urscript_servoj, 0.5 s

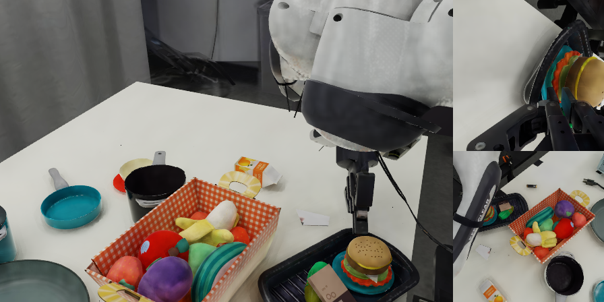R joints 8 74 -66 -104 64 70 -108, 321 -252 48, -27 71 -65, -21 62 76, 12. Camera 298 379 556, 35 -78 -52, -91 -40 0
servoj([0.1360, 1.2856, -1.1505, -1.8119, 1.1140, 1.2262, -1.8858])
rq_move(220)

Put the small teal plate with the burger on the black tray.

servoj([0.1238, 1.2046, -1.2684, -1.7524, 1.0189, 1.0878, -1.8767])
rq_move(104)
